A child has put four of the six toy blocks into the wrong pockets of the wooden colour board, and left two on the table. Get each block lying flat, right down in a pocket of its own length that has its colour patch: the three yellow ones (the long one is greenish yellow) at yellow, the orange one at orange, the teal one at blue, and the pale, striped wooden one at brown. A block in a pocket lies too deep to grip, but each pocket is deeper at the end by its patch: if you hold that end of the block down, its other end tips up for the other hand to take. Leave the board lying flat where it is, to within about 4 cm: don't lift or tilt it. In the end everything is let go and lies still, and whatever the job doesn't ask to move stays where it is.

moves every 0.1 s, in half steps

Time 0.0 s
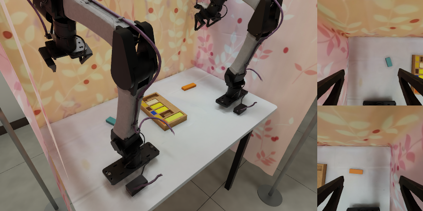C536 R555574525469587538576499565090 L421574408468588536575500566090

R489512482500490503460 L520516507497502497500
R477522465500480503460 L541532511492502493500
R471532448500472506472 L561548515491502489500
R460526439505464510493 L568548513491500489500
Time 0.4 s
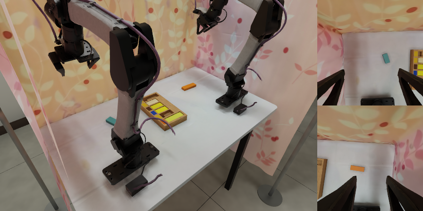C536 R554579520467588534571499570046 L428581411474591533578500563090

R457522442505464512500 L565544511492496491500
R453522444504462514500 L565544511492494493500
R452524446504462514500 L565546511491492492500
R453526444504462514500 L563546509492492491500
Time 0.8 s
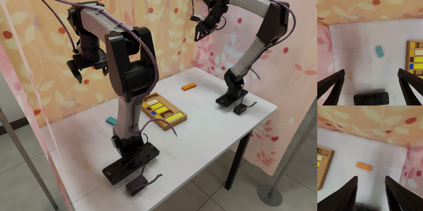C536 R549586510459587527557501582044 L440589414480594527580499560090

R453526441504462514500 L560546510492492491500
R453524441504462514500 L560546510492492491500
R452524443503462515500 L562546511491492492500
R452524443503462515500 L562546511491492492500
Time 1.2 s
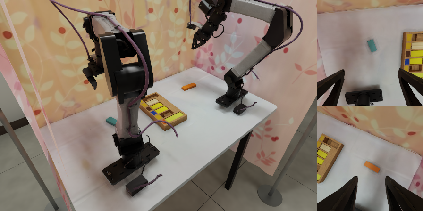C536 R543592500452586519541503591044 L451598417486596522581499559090

R453524441503462515500 L562550511489492491500
R453522441503464515500 L559552511488490490500
R453522441503464515500 L561556512488490490500
R453524441503464515500 L562558514486492488500
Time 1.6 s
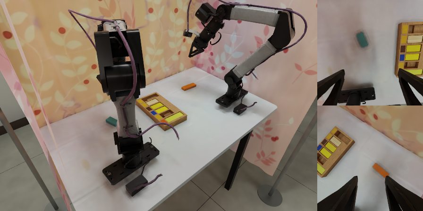C536 R538598491447584510523503597044 L461606419491598517581498558090

R453524441501464514500 L563556512488492490500
R454524440500464516500 L563556512486492488500
R451522440501464517500 L568556513488492487500
R454522440501464517500 L568556513488494487500
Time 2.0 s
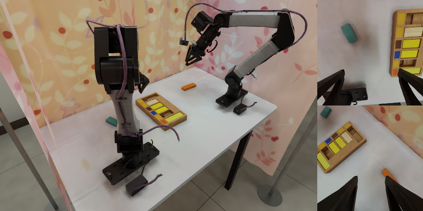C536 R533605481444583500505504600044 L471615422496599511582498558090

R453520438501462517500 L568560513488494487500
R453520438498464517500 L566562512488494487500
R451520437498464517500 L565562511488494487500
R449526433497462516500 L558566513489494488500
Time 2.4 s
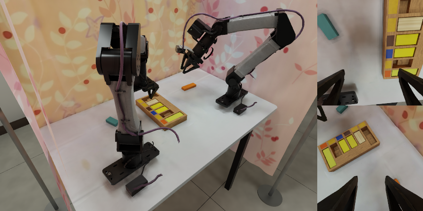C536 R528611472442580489487504599044 L482625426501600506582496557090

R448528429498458517500 L549570513492494491500
R451524437500464516500 L538562511494494495500
R451522437498462517500 L528550508495494496500
R449522433498462517500 L520538507497494497500
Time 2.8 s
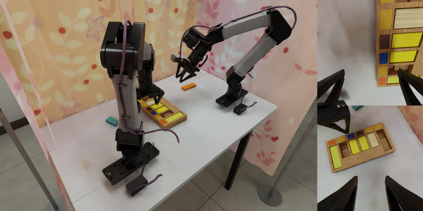C536 R522618462442579479469503595044 L487634428503600504581495558090

R454520437497464516500 L516530503497494497500
R454526434497462516500 L510520495496496499500
R451528434496462517500 L506512490496496499500
R451532431496462517500 L503508487493498499500
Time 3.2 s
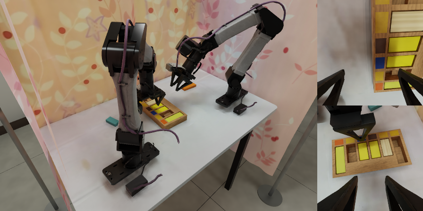C536 R517625453445578469453502588044 L488636430504600506581493559090

R457534439497470516500 L503506484493498499500
R461528453497478516500 L503504484493498499500
R465522464495486515500 L503504484493498499500
R469518471495490512500 L503506484492498501500
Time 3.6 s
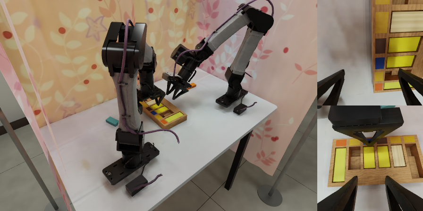C536 R512632448447576464444501583044 L488637430504600506580493559090

R474512475495490512500 L500504484492500501500
R480506477495492509500 L500504487494500500500
R484506481495494506500 L499502492
R489508482495494506500
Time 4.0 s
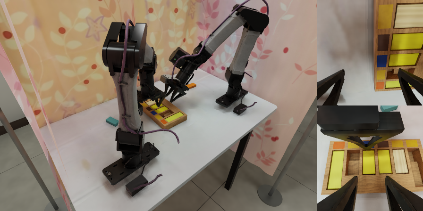C536 R510634446445575463443499582044 L489637428504600503580495560090

R492512482495494503500
R492514482495494503500
R492514482495496503500
R493508484495496503500
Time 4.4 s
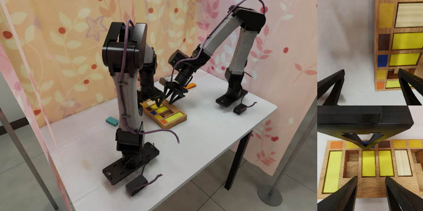C536 R509637445445574462442499581044 L489637428504600503580495560090

R496502486496496502500
R495498488
R496496489
R496496489
R496496489
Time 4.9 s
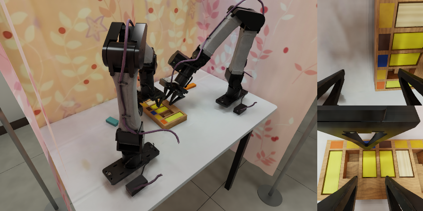C536 R509637445445574462442499581044 L489637428504600503580495560090

R496496489
R497496492
R497496495
R495494496
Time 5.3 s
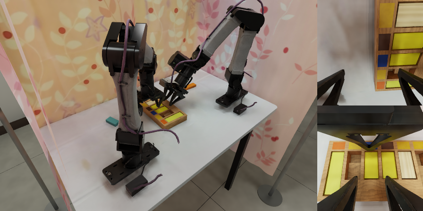C536 R509637444445574460441500581044 L489637428504600503580495560090

R496496499
R497496500
R497498500
R496496502
R496498502
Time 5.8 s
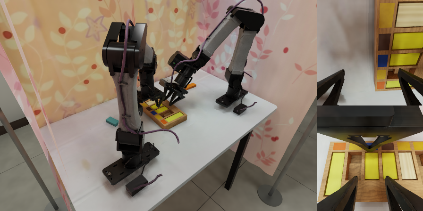C536 R508637443445573460441500581044 L489637428504600503580495560090

hold
hold
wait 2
R488510492499500502500 L497506503499500502500
R479518485496500502500 L496514505497500503500
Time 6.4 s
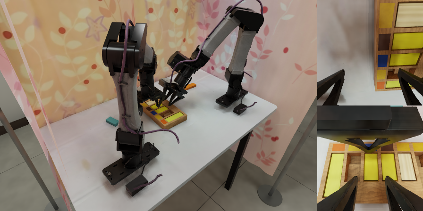C536 R508638443445573460441500581044 L489637428504600503580495560090

R479518485 L496516505
R484516488 L495524503495500503500
R487512494498500506500 L494528500492500503500
R490510497498500506500 L496528499492500503500
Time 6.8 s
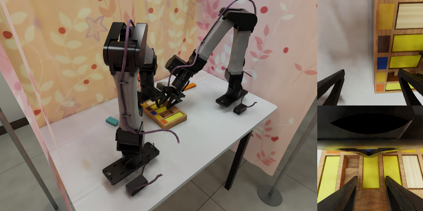C536 R505641442445573459441501581044 L489639429504600502580496560090

R497508497 L496528499492500503500
R503504497 L494528500493500505500
R507504498 L496528499492500503500
R508506499 L494528498492500503500
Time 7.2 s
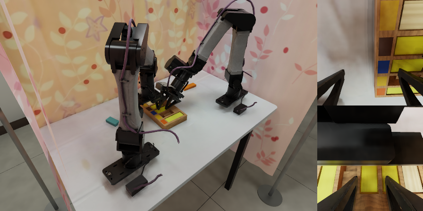C536 R504641442444571458441500580044 L489642429504600500580497560090

R511508499 L494528498492500503500
R511510499 L494528498492500503500
R511508499 L494524498493500505500
R506504500 L494518498495500503500
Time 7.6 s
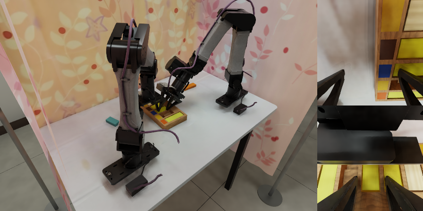C536 R505642442444572458441501580044 L489644429503600498580498560090

L494514498
L494514498495500503500
L494514495495500503500
L494514495495500503500
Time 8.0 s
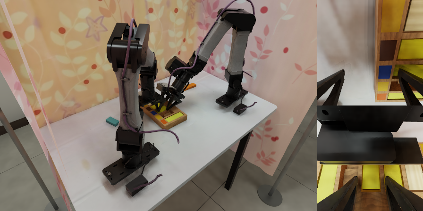C536 R505642442444572458441501581044 L489644429503600498580499560090

L494510498
L494506498
L496502499
hold
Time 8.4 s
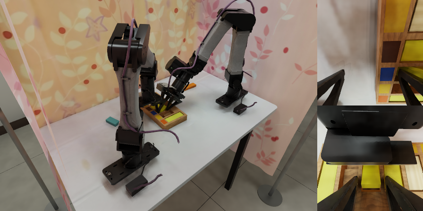C536 R505642442444572458441501580044 L488645429502600496580500560090

hold
R500500500500500500476
R500500500500500500475
R500500500500500500486
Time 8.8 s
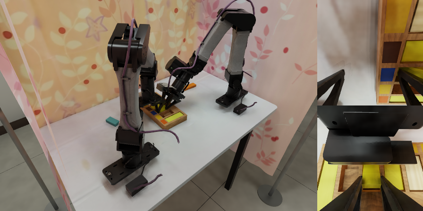C536 R505642441444572458441501581028 L488645429502600496580501560090

R500500500502500501492
R500500500502500501492
R500500500502500501492
L500480500504498498500
L497462500510498498500
R502482504 L479440485512498495500
R502464507 L461420472515498495500
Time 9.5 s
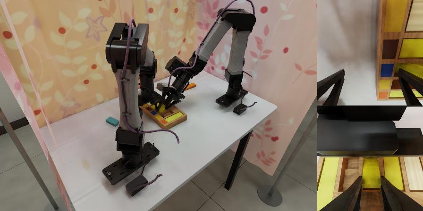C536 R505642441444572458441501581028 L487641428502600500580498560090

R503446508 L477438444511500496500
R502436510 L508468423504504495500
R501444508 L528494421498506496500
R502456510 L543504429
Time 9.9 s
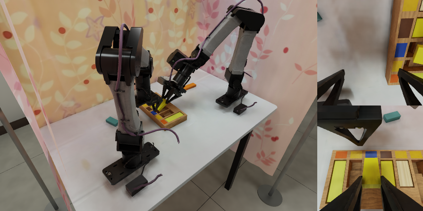C536 R506633442443570458440500580028 L486637417503600502581497559090

R505464510 L552506439
R503474508 L544502458504496495500
R505470497493500505490 L535500472505492497500
R509470489488500514490 L527496484507490495500
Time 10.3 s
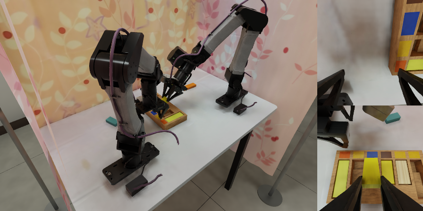C536 R507630441443571458440500580028 L492639409503600500582498557090

R521468479479500524490 L520496489507490495500
R526466472473502532490 L514494496507492495500
R520458467470502538490 L507492504507492495500
R509444465469500542490 L506492505507494495500
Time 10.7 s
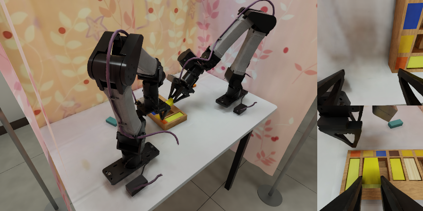C536 R514630438436560451440502580028 L493639408503600501581497559090

R492464475477502536490 L506492505505496497500
R483488486482502527490 L506492505505496497500
R480506493489502519490 L507494504505498497500
R480504499491502513490 L506496502
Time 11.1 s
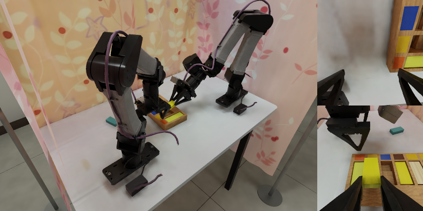C536 R515633435432551448440502580028 L493638409504600503580495560090

R482496500494502513490
R482492500495502515490
R487504500497502510490
R492510501496502507490
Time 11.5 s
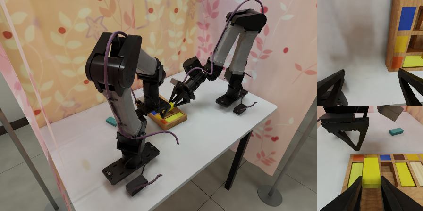C536 R514634435430548447440501580028 L494638409504600504580494560090

R492506501496500507490
R489502501496502507490
R489502501496502507490
R490504502496502507490
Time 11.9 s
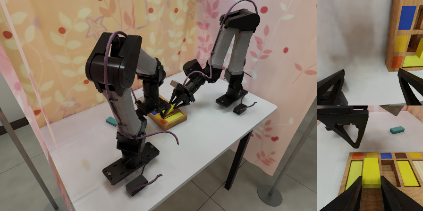C536 R514637435430547447440501580028 L494638409504600504580494560090

R493500502498502506490
R493494502
R490488502498502506490
R493490502
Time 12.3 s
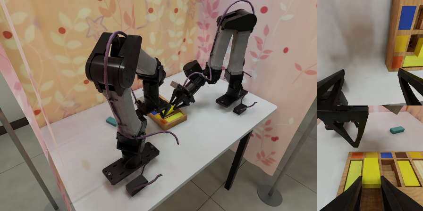C536 R514637435429546447440500580028 L494638409504600504580494560090

R493494502
R495496503
R496498502
hold
